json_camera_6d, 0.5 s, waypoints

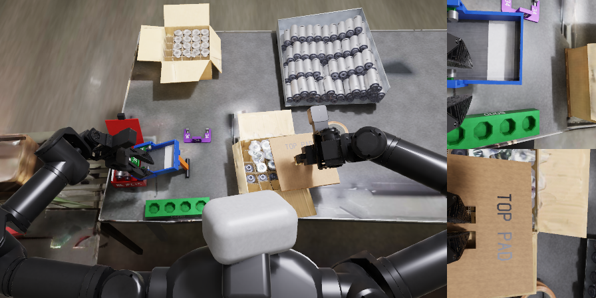R 265 34 1072, -4 13 99, 99 -13 6, 10. L -249 65 1113, 58 34 74, 5 89 -45, 33. Camera 1153, -1 -46 -89
{"right": {"position": [0.265, 0.034, 1.072], "rotation": [-0.139, -0.982, 0.125, 0.989, -0.133, 0.061], "gripper": 0.010}, "left": {"position": [-0.249, 0.065, 1.113], "rotation": [0.810, -0.304, -0.501, 0.053, 0.890, -0.454], "gripper": 0.033}}

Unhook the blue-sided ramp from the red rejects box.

{"right": {"position": [0.172, 0.029, 1.083], "rotation": [-0.125, -0.983, 0.132, 0.992, -0.119, 0.049], "gripper": 0.000}, "left": {"position": [-0.249, 0.065, 1.113], "rotation": [0.810, -0.304, -0.502, 0.052, 0.890, -0.454], "gripper": 0.032}}
